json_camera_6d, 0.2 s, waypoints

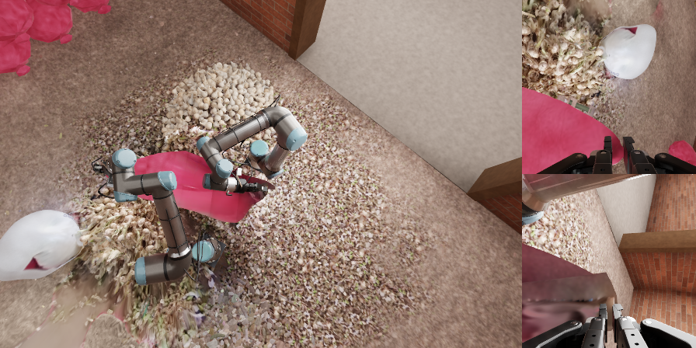R 18 80 1390, 89 15 42, 45 -21 -87, 9. L -689 -3 1191, -64 17 74, -76 -20 -61, 15. Camera 1927, 0 -25 -97
{"right": {"position": [0.018, 0.080, 1.390], "rotation": [0.041, -0.965, 0.259, 0.446, -0.214, -0.869], "gripper": 0.009}, "left": {"position": [-0.689, -0.003, 1.191], "rotation": [-0.042, 0.964, -0.262, -0.764, -0.200, -0.614], "gripper": 0.015}}

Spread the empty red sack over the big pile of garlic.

{"right": {"position": [-0.004, 0.072, 1.398], "rotation": [0.026, -0.965, 0.259, 0.446, -0.221, -0.867], "gripper": 0.000}, "left": {"position": [-0.703, -0.005, 1.178], "rotation": [-0.026, 0.965, -0.261, -0.755, -0.191, -0.628], "gripper": 0.000}}
